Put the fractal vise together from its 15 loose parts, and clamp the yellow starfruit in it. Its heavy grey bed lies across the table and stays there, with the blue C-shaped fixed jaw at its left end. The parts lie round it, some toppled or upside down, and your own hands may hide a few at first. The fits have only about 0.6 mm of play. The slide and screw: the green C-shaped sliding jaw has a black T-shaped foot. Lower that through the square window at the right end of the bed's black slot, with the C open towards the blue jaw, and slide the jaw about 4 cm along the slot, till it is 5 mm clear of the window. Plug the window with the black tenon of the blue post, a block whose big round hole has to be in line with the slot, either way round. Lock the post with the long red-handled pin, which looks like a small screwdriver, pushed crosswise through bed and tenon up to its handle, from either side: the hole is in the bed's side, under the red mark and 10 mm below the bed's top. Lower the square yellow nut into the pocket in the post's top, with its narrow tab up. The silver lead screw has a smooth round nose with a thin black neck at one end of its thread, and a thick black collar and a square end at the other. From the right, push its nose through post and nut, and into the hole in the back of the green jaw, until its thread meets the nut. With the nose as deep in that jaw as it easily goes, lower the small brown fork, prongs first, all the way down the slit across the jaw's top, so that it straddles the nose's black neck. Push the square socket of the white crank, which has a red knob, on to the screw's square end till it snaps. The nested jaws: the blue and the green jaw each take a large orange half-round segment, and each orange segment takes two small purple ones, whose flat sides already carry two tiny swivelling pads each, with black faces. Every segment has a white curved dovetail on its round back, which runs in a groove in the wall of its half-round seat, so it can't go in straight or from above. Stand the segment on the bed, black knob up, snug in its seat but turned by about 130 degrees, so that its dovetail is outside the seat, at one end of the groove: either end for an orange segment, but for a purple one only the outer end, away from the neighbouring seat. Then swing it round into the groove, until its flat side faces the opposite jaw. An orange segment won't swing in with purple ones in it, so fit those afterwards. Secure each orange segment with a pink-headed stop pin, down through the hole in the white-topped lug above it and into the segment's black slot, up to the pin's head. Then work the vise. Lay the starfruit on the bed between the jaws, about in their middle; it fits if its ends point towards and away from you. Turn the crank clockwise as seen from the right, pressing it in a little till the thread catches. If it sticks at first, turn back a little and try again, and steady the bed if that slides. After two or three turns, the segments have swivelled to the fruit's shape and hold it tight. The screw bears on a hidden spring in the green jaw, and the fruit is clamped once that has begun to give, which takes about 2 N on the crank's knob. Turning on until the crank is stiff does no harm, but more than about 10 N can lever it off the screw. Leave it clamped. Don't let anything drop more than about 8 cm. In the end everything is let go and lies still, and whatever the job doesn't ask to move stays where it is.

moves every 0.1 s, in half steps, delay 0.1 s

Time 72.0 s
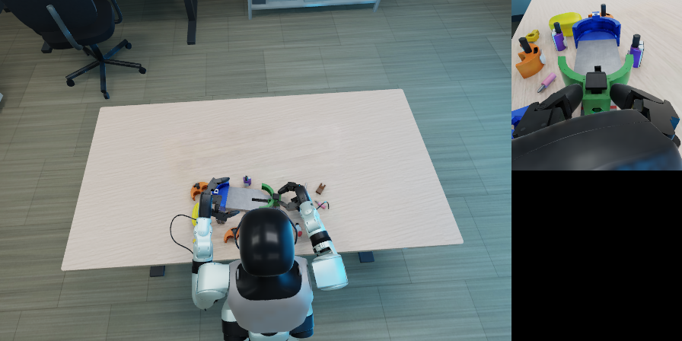C561 R517756362409539511514505599029e552731296 L476718350594506534471460587094e454736277

R506504506499494498490
R504502507
R502502503500506500490
R500502500497510499490
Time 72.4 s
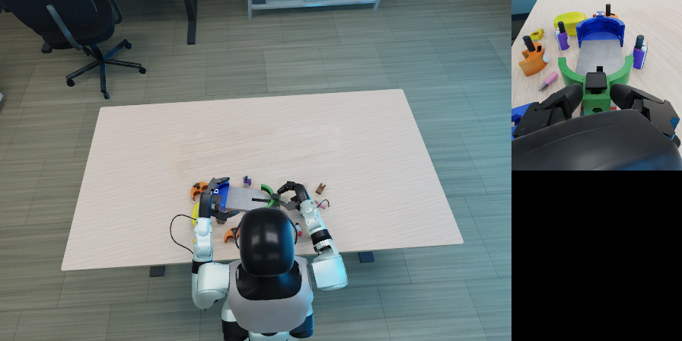C561 R517756362408539507510505599029e552731297 L476718350594506534471460587094e454736277

R498502497500514500490
R497502492499514498490
R499502491500508500490
R502502492
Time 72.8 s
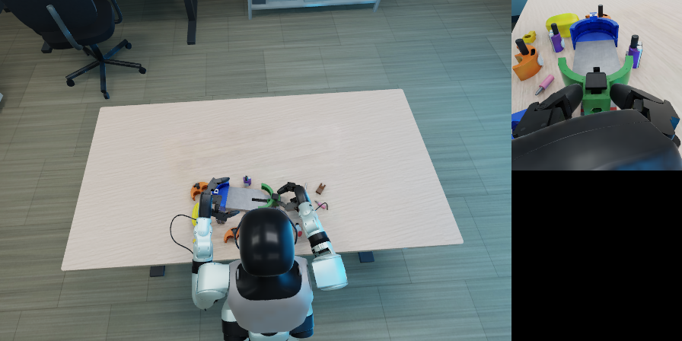C561 R516756362409539514517505598029e551732296 L476718350594506534471460587094e454736277

R504502500499496498490
R506502506499492498490
R508504505499492498490
R507504503
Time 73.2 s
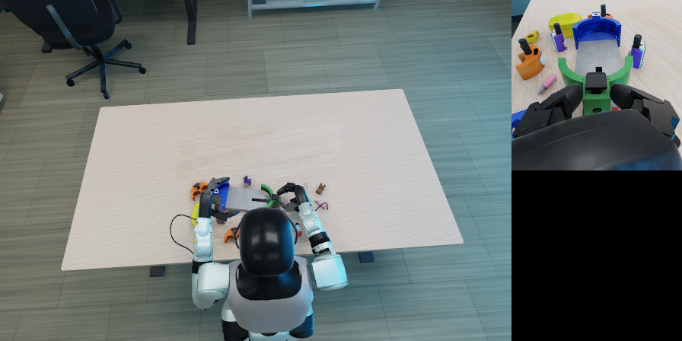C561 R516756361409539511514505599029e551732296 L476718350594506534471460587094e454736277

R506504501
R506504501
R507502503
R507502503
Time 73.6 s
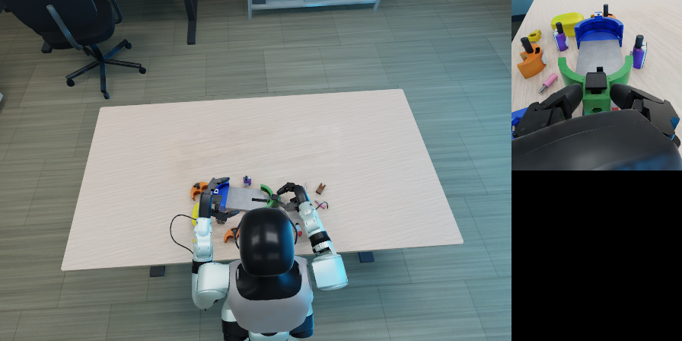C561 R516756361408539510513505599029e552732296 L476718350594506534471460587094e454736277

R507502503
R506502501
R507502503
R506502506
R508504502499508498490
R510504496499514498490
R507502496500512500490
R507502496499506498490
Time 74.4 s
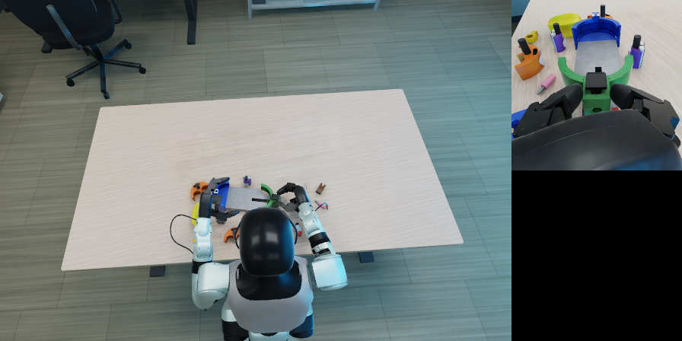C561 R516756361409538513516505599029e551732295 L476718350594506534471460587094e454736277

R507502500499498498490
R507502503499492498490
R505502509499488498490
R505502511499488498490
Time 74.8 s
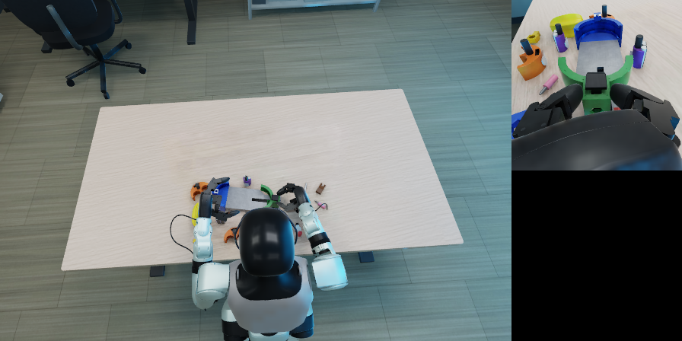C561 R516756361408538510514506599029e552732296 L476718350594506534471460587094e454736277

R506502510501494497490
R505502509
R508502502501506497490
R510504496499512498490
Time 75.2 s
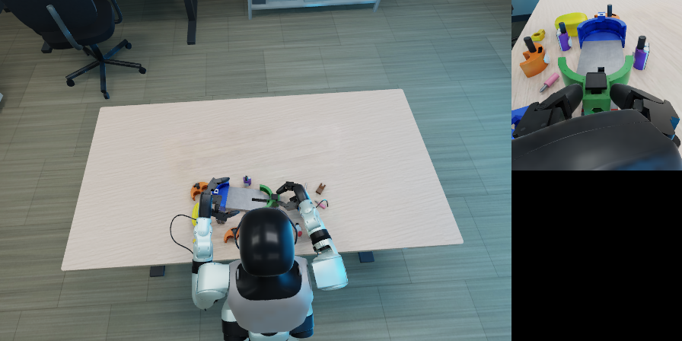C561 R516756362408539506509506599029e552731298 L476718350594506534471460587094e454736277

R508502497502512499490
R506502499499506498490
R506502501
R506502501
